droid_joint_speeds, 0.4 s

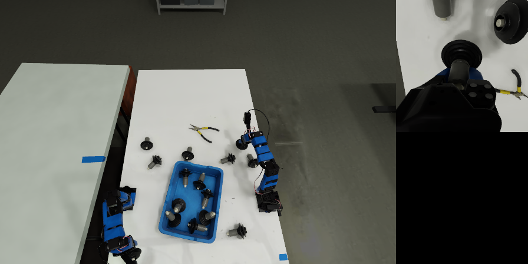R joints 78 21 -27 77 96, 268 -231 91, 30 9 -95, -32 95 -1, 25. L joints 71 -1 -7 92 104, -190 240 102, -5 -3 -100, -49 87 0, 25. Camera -183 9 954, 50 -2 -86, 1 -100 2

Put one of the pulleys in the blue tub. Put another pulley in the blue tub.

[-0.34, -0.05, -0.32, 0.39, -0.62, 0.92, -0.32, -0.06, -0.05, 0.01, -0.72, 0.93]
